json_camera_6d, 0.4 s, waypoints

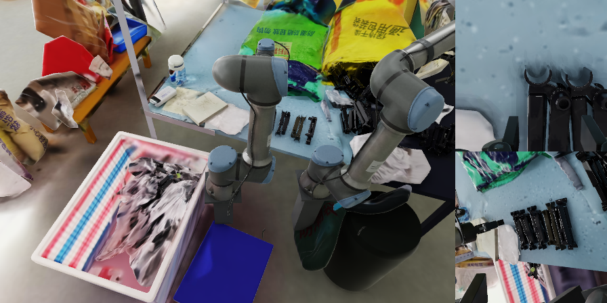R 774 -305 1199, -65 12 75, 52 79 32, 88. L 184 -276 1615, 5 61 79, 96 20 -22, 46. Camera 1968, 0 -62 -79
{"right": {"position": [0.774, -0.305, 1.199], "rotation": [0.553, -0.598, 0.579, 0.519, 0.792, 0.322], "gripper": 0.088}, "left": {"position": [0.184, -0.276, 1.615], "rotation": [0.286, -0.769, 0.572, 0.957, 0.195, -0.215], "gripper": 0.046}}

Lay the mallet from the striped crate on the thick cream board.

{"right": {"position": [0.773, -0.304, 1.199], "rotation": [0.553, -0.598, 0.580, 0.519, 0.792, 0.322], "gripper": 0.088}, "left": {"position": [-0.016, -0.289, 1.599], "rotation": [0.246, -0.805, 0.539, 0.965, 0.153, -0.212], "gripper": 0.046}}
